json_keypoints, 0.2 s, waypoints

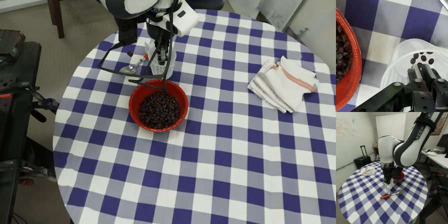R 556 167 57, -1 -1 -100, 6 100 -1, 7. Camera 510 -260 577, 7 43 -90, 99 -13 2
{"arm": {"points": [557.4, 167.4, 176.7, 555.5, 153.1, 56.8, 557.0, 180.3, 56.7]}}

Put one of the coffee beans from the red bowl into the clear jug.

{"arm": {"points": [556.2, 166.7, 177.8, 554.6, 145.3, 57.9, 556.9, 187.5, 57.8]}}
